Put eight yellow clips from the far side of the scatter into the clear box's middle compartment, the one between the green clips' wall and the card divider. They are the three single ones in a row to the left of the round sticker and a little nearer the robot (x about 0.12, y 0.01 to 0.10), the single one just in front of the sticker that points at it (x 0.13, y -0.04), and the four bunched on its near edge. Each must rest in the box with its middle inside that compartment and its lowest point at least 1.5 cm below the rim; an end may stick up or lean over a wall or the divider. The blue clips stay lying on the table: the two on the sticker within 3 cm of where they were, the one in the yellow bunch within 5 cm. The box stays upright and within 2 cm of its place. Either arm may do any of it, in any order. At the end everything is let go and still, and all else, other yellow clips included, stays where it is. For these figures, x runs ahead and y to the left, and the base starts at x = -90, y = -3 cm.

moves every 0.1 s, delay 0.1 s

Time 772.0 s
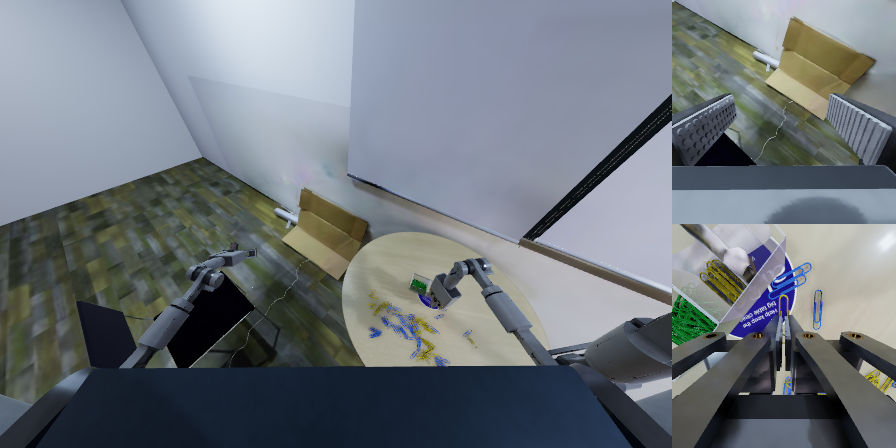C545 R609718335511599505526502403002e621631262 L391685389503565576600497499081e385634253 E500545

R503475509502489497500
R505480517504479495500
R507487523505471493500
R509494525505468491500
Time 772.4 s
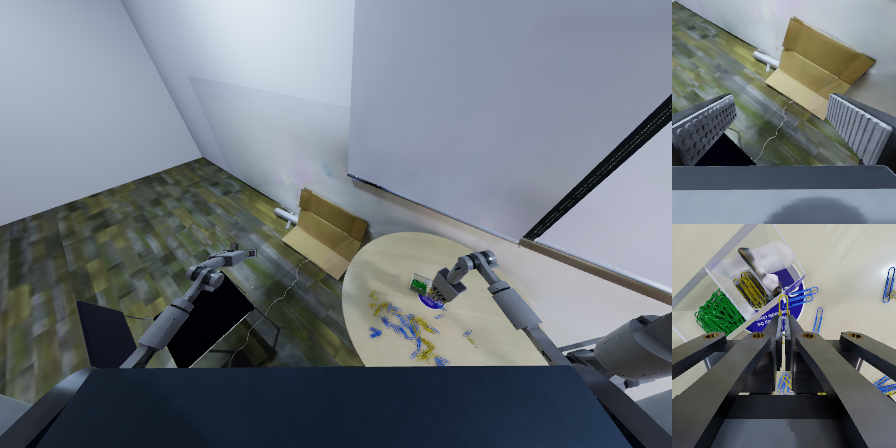C545 R612710341515598513553503415002e628628263 L391685389503565576600497499081e385634253 E500545

R508498525505466491500
R508501522505469492500
R507503518504474494500e517492500
R504509509502485496500e505498498
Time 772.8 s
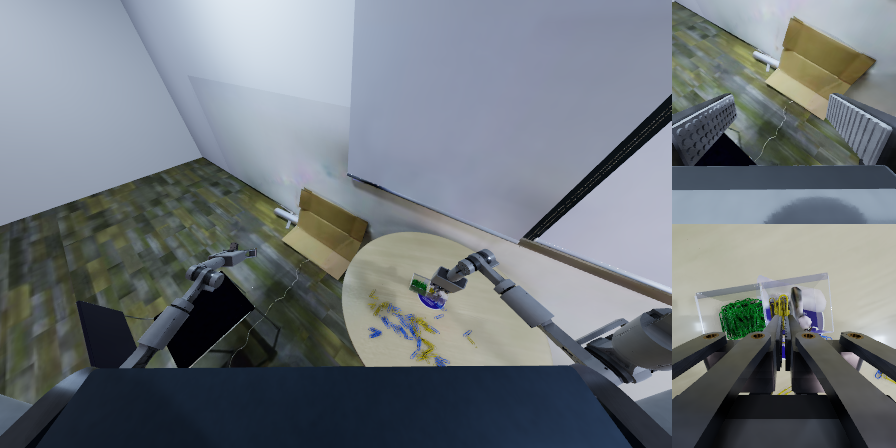C545 R614709352516594529586501449002e636624265 L391685389503565576600497499081e385634253 E500545

R502515503501495498500
R500519500
R500520500
R500518499
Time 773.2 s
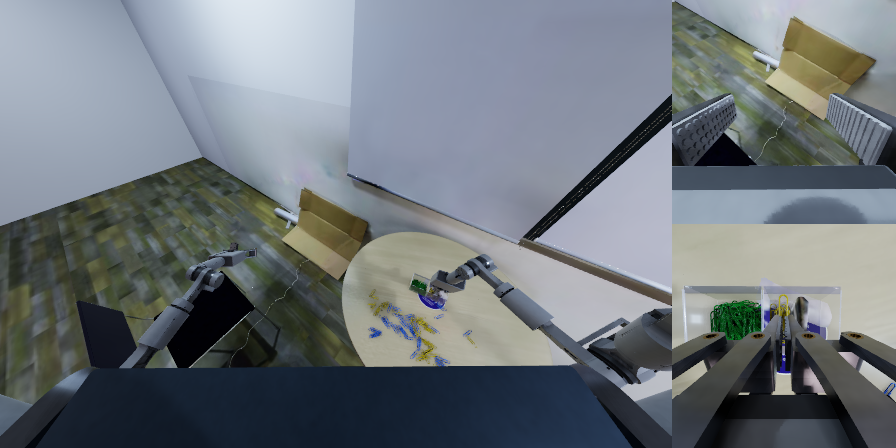C545 R616716352517594530588499453002e636624265 L391685389503565576600497499081e385634253 E500545

R499515499
R499508500
R499503500
hold
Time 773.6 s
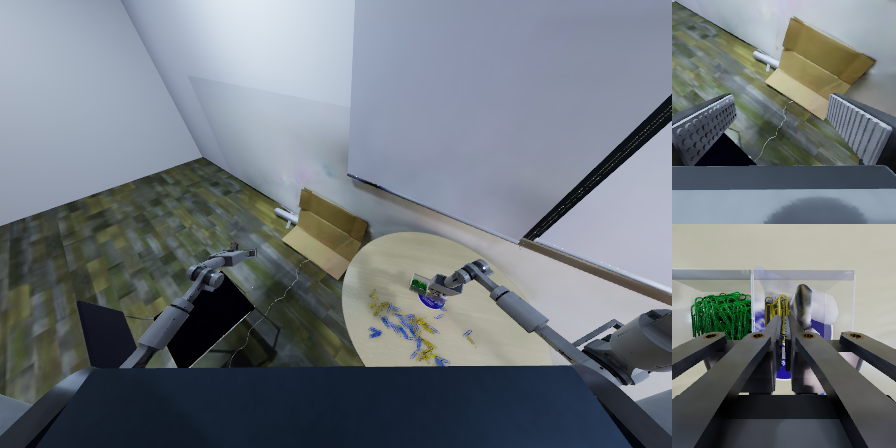C545 R616720352517594530588499453003e635625265 L391685389503565576600497499081e385634253 E500545

hold
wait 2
R499501501500500500514
R500501500500500500508
R500500500500500500505
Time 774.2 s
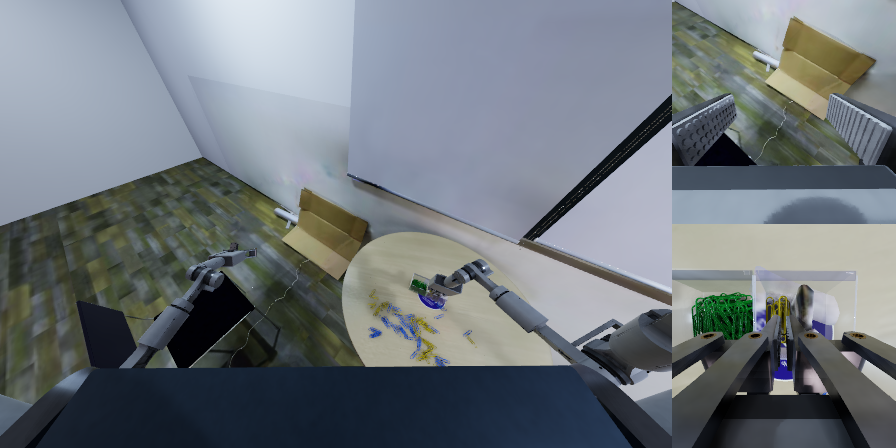C545 R616720352517594530588499453010e635625265 L391685389503565576600497499081e385634253 E500545

hold
hold
hold
R500491500
